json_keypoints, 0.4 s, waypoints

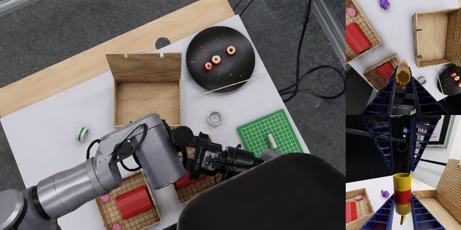R 258 16 136, 61 79 8, 78 -62 11, 30. L 260 28 192, 13 1 -99, 86 -50 11, 32. Camera 171 29 1129, 15 -7 -99, -43 -90 0
{"right": {"points": [184.2, -77.8, 126.7, 238.5, 31.8, 133.5, 277.3, 0.9, 139.0]}, "left": {"points": [243.9, 26.4, 311.0, 282.5, 14.7, 195.0, 237.3, 40.8, 189.2]}}

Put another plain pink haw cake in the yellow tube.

{"right": {"points": [184.5, -77.6, 127.0, 243.4, 28.3, 134.5, 272.7, 5.1, 138.6]}, "left": {"points": [241.1, 33.7, 309.9, 279.2, 24.9, 193.6, 234.9, 50.9, 188.5]}}
